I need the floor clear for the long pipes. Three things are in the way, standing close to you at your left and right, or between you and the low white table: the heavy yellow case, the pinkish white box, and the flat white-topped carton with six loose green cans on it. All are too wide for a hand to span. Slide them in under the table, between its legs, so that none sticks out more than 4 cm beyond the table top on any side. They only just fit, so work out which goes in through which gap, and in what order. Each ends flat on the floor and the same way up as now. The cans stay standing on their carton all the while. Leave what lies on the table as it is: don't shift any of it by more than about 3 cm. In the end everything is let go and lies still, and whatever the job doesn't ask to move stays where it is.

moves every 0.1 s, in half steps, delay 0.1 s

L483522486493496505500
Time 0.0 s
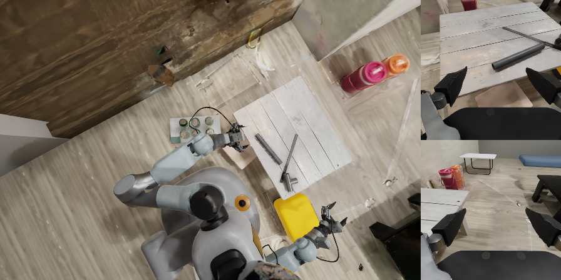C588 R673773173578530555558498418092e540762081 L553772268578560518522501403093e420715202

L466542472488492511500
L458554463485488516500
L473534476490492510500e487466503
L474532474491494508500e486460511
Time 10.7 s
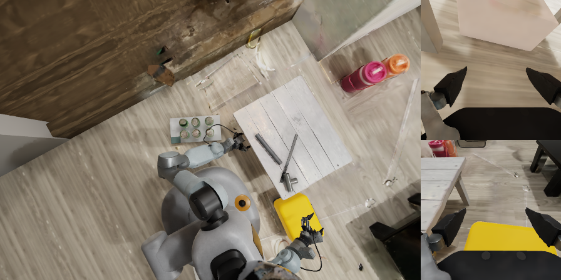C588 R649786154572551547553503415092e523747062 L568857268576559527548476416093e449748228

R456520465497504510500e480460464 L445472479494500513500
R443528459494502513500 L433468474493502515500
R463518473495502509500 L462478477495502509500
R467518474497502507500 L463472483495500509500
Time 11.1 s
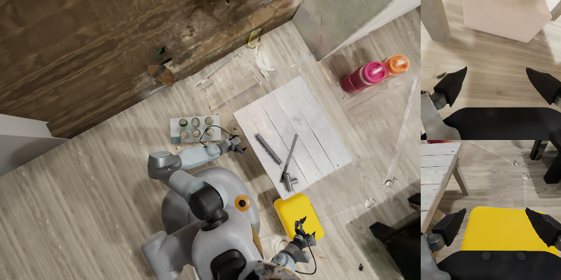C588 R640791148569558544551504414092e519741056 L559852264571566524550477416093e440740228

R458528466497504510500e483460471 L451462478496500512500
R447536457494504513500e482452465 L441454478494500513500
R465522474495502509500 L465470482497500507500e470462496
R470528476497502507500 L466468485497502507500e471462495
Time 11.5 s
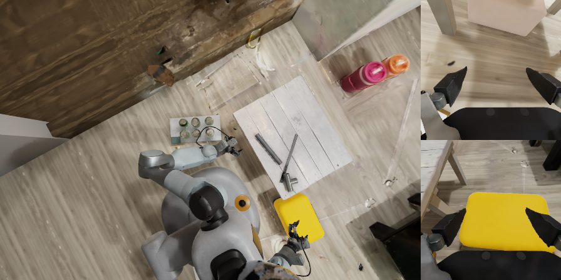C588 R632796141566564540548505413092e515734052 L550845260566572522552478417093e433730230

R465538470497504510500 L451462478496500512500
R455554461494504513500e495466478 L444452478497500513500
R470534476495502509500e507474475 L467468481497502507500
R472540480495500509500 L486488492
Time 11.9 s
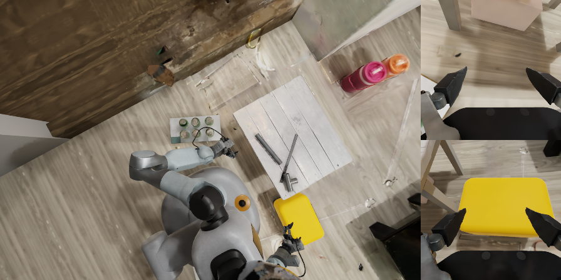C588 R626803136562569537546506411092e513729050 L542837257562576520553479417093e427722229

R469552478497502510500 L494500498
R464562471496504512500 L493504497
R474544479497504507500e507490488 L493504497
R480534484497502507500e514490486 L494502498
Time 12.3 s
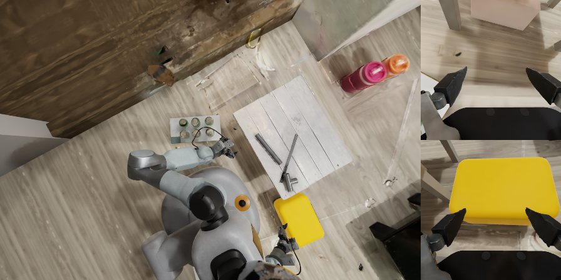C588 R620812131559573534544507410092e513727048 L541836257561577520552479417093e426720230

R480534486497500507500
R483532486498502506500
R486528489499502504500
R486522492499500504500e510494490
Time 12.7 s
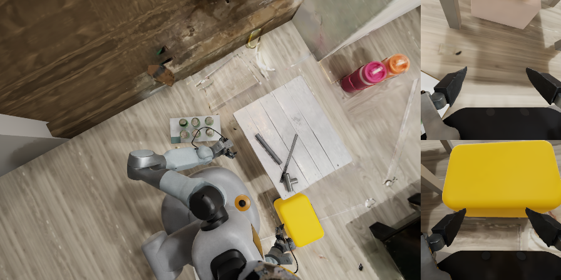C588 R618818129556576532543507410092e514726046 L540837256561577519552479417093e426719230

R488518493e516494487
R491514492497500503500
R491516492
R494514495
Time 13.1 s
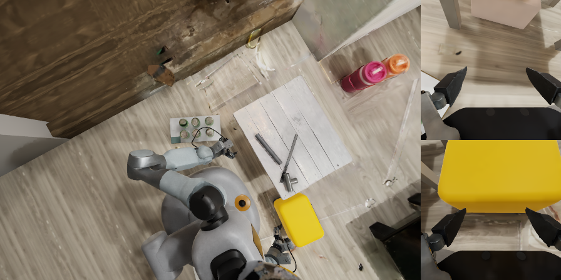C588 R616821127555578531542507410092e516725045 L540837256561577519552479417093e426719230

R493514497500500503500
R493510497e513496490
R497506497e512496492
R498504499
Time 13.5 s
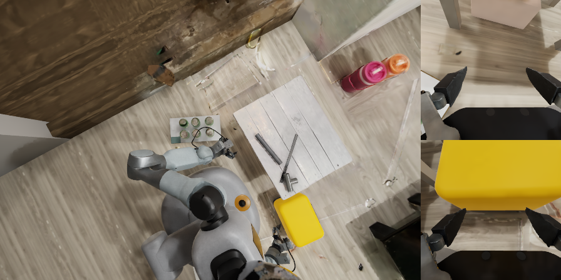C588 R615823126554578531542507410092e516725045 L540837256561577519552479417093e426719230

hold
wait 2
R506530502499502502500
R512558504
R513572503
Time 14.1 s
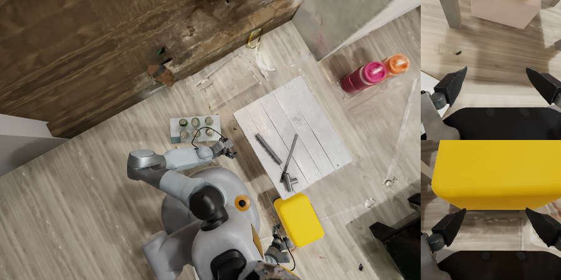C588 R615827127554579531542507409092e518727045 L540837256561577519552479417093e426719230

R514574501
R514576501
R514574501500502500500
R517550504
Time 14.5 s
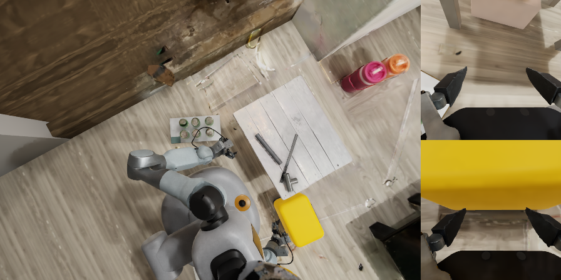C588 R619841128554578531541507409092e522735050 L540837256561577519552479417093e426719230

R522528508
R528508510500500497500
R525502510501500496500
R528498513501500493500
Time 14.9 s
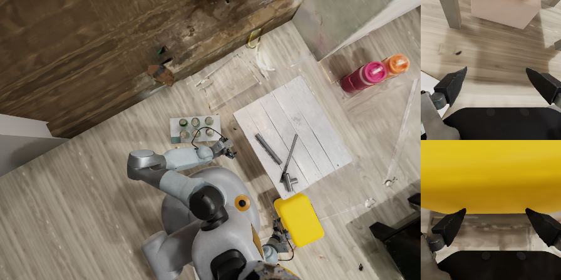C588 R622847129554579530541507409093e525740053 L540837256561577519552479417093e426719230

R539492516502498488500
R548488521503498487500
R551486520503498487500
R555486521503498487500
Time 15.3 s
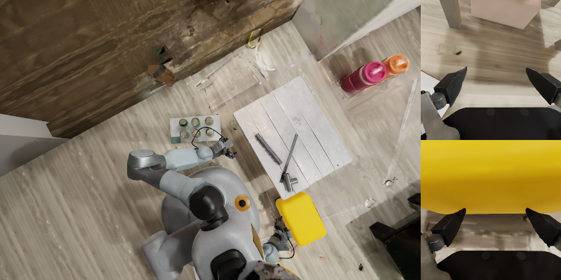C588 R626848131557576531542505409093e527743055 L540837256561577519552479417093e426719230

R556488522503498487500
R560488525503498487500
R560486525503498487500
R560486525503498487500
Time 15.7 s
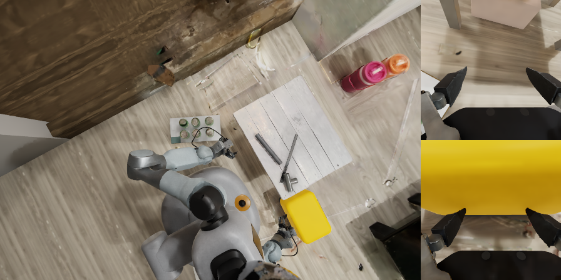C588 R635848134561572532544503410093e531746057 L540837256561577519552479417093e426719230

R560486525503498487500
R558488526503498490500
R558488526503496490500
R558486526503496490500
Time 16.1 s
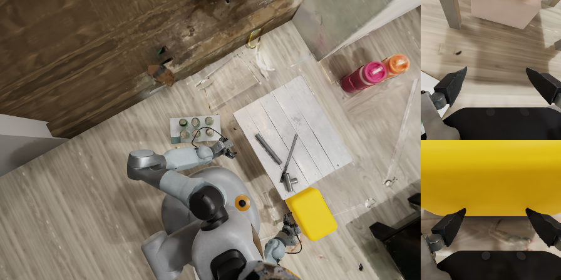C588 R643848138565568534546501411093e536750060 L540837256561577519552479417093e426719230

R558486526502498491500
R557486525503498493500
R557486528502498494500
R557486528
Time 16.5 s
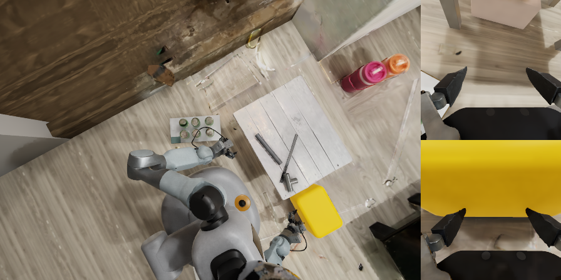C588 R652848142566566536547500412093e542753063 L540837256561577519552479417093e426719230

R557486528
R553486527
R545486524
R539488521
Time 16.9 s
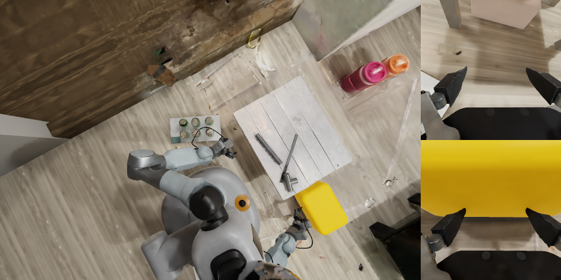C588 R660847146566566536548500412093e548756067 L540837256561577519552479417093e426719230

R527488514
R523488513
R523488513
R526488516
